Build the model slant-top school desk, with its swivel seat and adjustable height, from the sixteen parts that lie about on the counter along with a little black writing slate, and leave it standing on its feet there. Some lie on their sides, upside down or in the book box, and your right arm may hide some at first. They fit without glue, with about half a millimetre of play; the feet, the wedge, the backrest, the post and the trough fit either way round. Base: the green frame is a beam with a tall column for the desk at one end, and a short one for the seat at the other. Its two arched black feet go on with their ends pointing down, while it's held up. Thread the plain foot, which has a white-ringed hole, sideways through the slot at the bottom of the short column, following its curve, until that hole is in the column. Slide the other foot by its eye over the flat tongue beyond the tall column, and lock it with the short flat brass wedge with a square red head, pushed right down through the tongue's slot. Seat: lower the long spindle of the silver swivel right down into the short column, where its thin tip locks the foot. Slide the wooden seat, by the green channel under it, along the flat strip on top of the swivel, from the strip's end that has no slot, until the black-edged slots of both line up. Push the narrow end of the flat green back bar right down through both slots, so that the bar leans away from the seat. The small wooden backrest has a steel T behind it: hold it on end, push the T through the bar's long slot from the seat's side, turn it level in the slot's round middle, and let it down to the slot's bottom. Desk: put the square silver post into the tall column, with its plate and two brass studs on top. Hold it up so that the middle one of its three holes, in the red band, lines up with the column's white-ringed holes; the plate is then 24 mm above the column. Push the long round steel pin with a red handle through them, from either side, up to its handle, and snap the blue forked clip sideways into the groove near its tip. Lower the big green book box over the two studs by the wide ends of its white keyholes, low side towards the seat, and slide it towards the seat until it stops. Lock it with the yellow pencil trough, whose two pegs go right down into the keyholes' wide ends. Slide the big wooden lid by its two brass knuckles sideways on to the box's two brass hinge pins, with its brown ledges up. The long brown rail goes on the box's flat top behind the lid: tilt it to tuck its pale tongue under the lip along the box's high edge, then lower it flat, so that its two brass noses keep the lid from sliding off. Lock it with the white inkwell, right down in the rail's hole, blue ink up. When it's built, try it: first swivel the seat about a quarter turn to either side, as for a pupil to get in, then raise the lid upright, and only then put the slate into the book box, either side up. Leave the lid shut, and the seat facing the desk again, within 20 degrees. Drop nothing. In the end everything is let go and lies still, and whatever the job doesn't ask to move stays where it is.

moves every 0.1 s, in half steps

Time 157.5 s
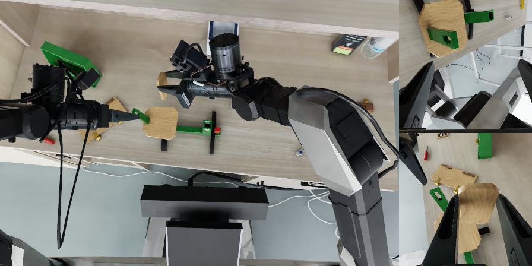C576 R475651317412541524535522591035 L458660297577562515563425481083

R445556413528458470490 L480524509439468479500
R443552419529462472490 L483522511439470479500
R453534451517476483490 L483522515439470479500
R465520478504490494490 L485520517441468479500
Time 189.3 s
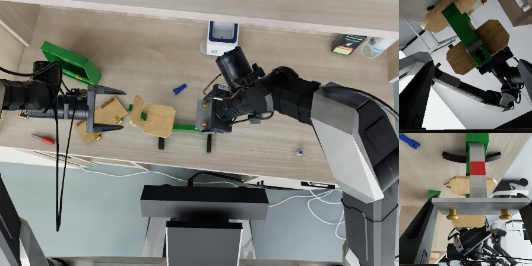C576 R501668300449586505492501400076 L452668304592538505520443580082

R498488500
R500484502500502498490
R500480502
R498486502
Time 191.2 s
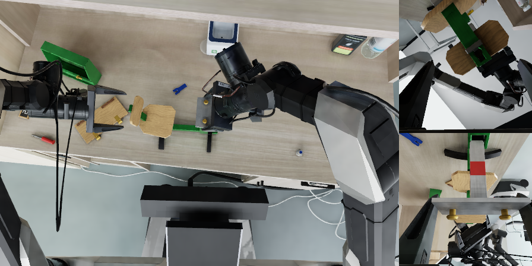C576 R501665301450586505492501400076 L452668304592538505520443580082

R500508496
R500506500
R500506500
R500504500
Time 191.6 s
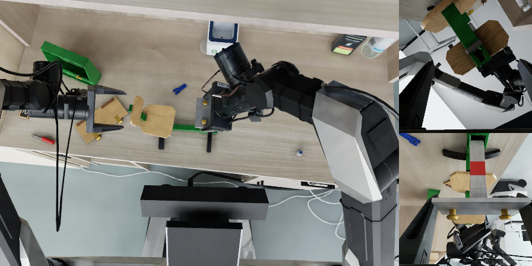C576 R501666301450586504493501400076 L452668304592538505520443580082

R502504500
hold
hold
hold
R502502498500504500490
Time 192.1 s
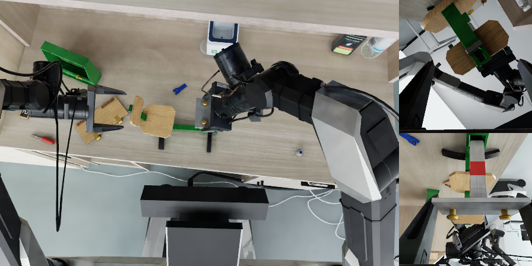C576 R500666301450586504493500400076 L452668304592538505520443580082

R504502500500506500490
R504506500
R500506502
R500510502
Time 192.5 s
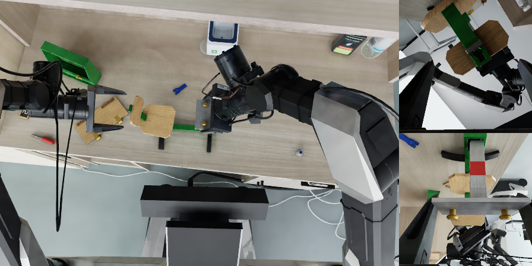C576 R501667300450586504492500400076 L452668304592538505520443580082

R500514502500500500490
R500514500
R502516502
R500518502
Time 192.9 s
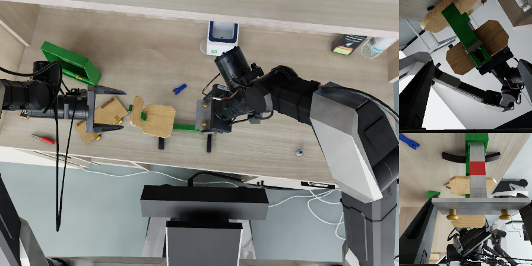C576 R501669300450586504492501400076 L452668304592538505520443580082

R500518500
R500518500
R500518500
R500516500
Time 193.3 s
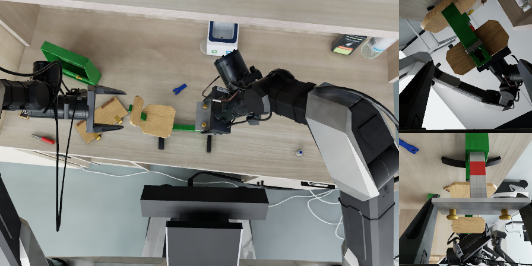C576 R501672300450586504492501400076 L452668304592538505520443580082

R500516500
R500516500
R500516500
R500516500
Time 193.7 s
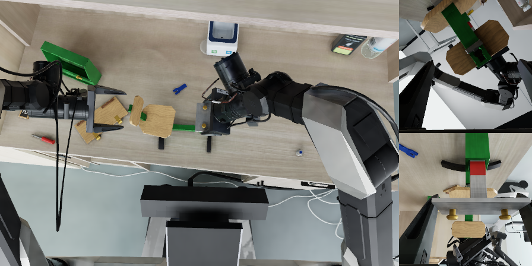C576 R501674300450586504492501400076 L452668304592538505520443580082

R500518500
R500516502
R500518500
R500518500
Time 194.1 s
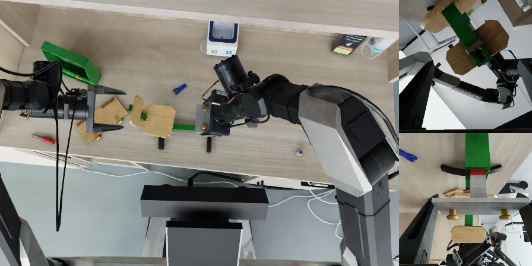C576 R501677300450586504492501400076 L452668304592538505520443580082

R500516500
R500510502
R500504502
R500502500
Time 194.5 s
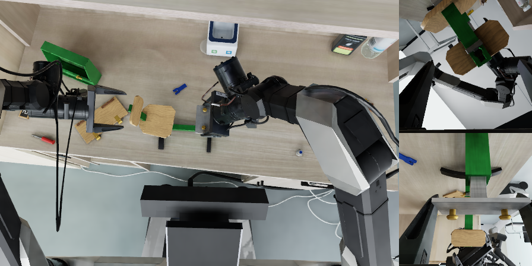C576 R501679300450586504492500400076 L452668304592538505520443580082

hold
hold
R500502500
R500504502
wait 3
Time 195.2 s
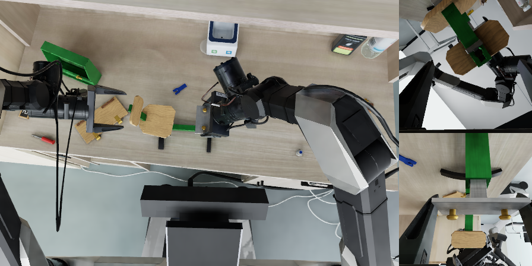C576 R501679300450586504492500400076 L452668304592538505520443580082

hold
hold
R500496500
R500494500
R500496500
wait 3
L486510497503496514460
L472520494504492530460
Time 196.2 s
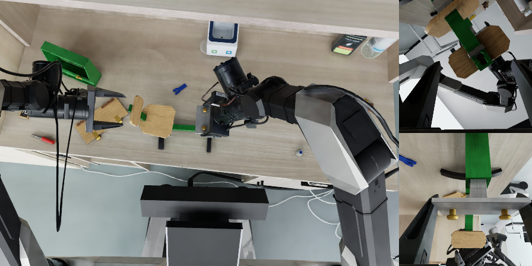C576 R501679300450586504492500400076 L452669305591541505521444580069

L451524487507486548470
L439530485509484562489
L435530482512482567500
L435532482512482567500
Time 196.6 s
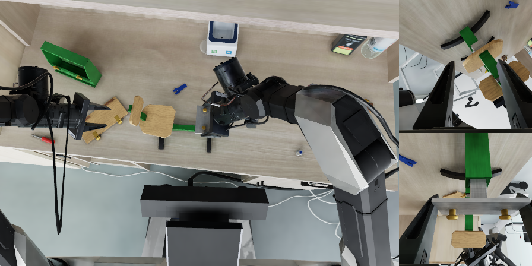C576 R501679300450586504492500400076 L437678303559578520536453580040

L439532477510482566500
L441534477508484566500
L441534475508484566500
L443534477510484566500
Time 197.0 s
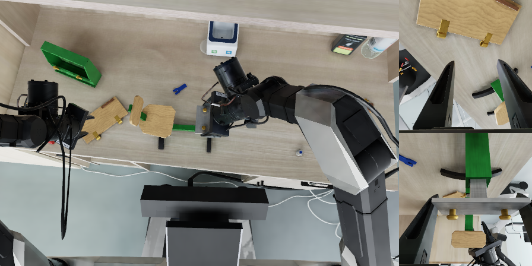C576 R501679300450586504492500400076 L424684300518594529544466583040

L443536475510484566500
L443536475508484566500
L442542473504484568500
L442544473504484568500
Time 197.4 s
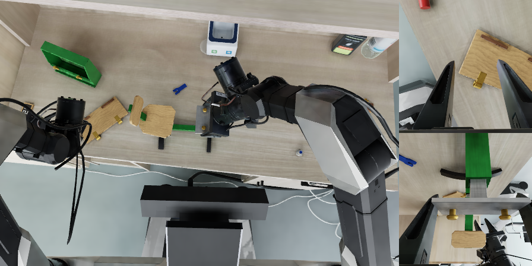C576 R501679300450586504492500400076 L408691296460585535544484588040

L443546475506484566500
L440548473504484566500
L451542477503486556500
L463536480500490544500
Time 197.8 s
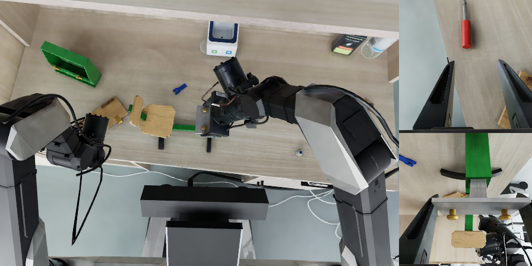C576 R501679300450586504492500400076 L396698291425558531537499593040

L479520491501494526500
L492512498503498512500
L498504502
L498502502
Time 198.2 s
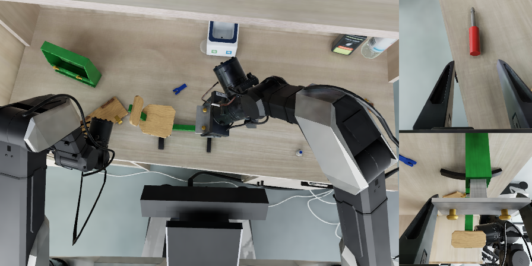C576 R501679300450586504492500400076 L394700291419551530536501593040

hold
hold
hold
hold
L490508501498500502500
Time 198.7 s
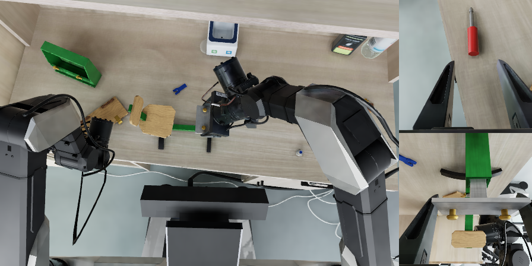C576 R501679300450586504492500400076 L394700291419550531536501593040

L480514503
L466522506
L462522508498498500500
L466520506
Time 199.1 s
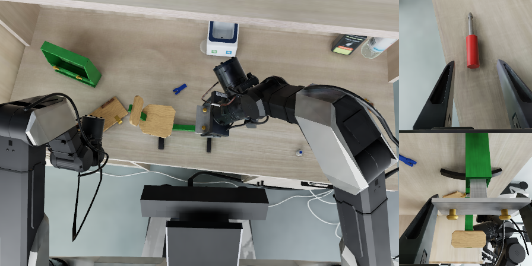C576 R501679300450586504492500400076 L390703293419550531536502593040

L472516506
L482510507
L488506505
L494504504
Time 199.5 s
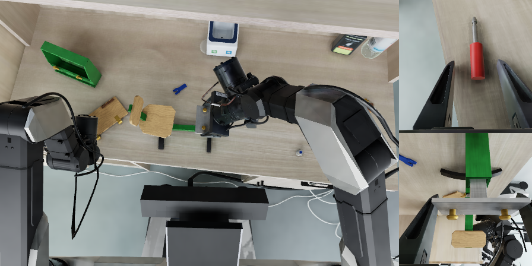C576 R501679300450586504492500400076 L386705294419550530536503593040

L496504502
L496502502502498500460
L498502500502500500460
L498502500500500500474
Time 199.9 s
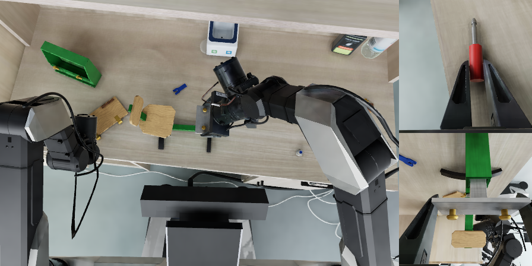C576 R501679300450586504492500400076 L385705294419550530536502593012

L500502498500500500489
L500500498500500500489
L500500498500500500489
L500492500
L500482500
L500466500
